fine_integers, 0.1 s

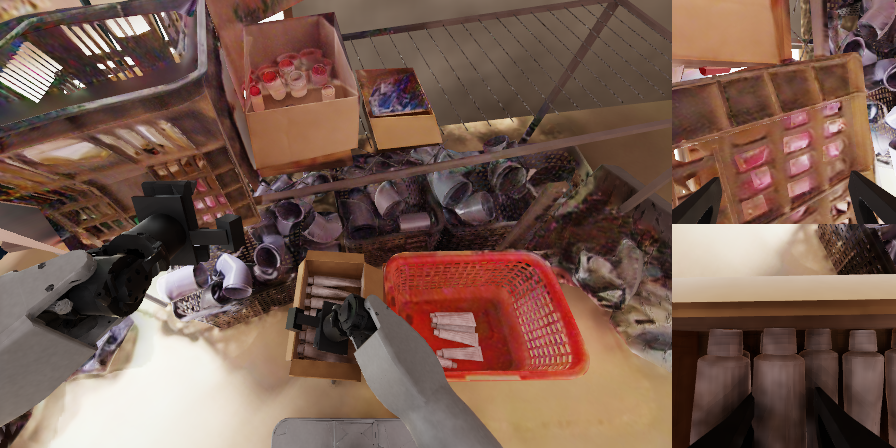R 344 97 633, 4 42 -91, 100 -9 0, 34. L 457 281 986, 82 -7 -56, -57 -4 -82, 78. Base. Head 0 58. Camera 163 60 1421, 52 0 -85, 0 -100 0
34447,9711,63251,-20748,-19017,-4573,3353,45678,28063,98634,-16645,16527,-9536,7784,0,0,0,0,10196

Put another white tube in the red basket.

34416,9742,63237,-20787,-18915,-4595,1098,45686,28088,98609,-16664,16539,-9517,7787,-2,-2,0,0,10203
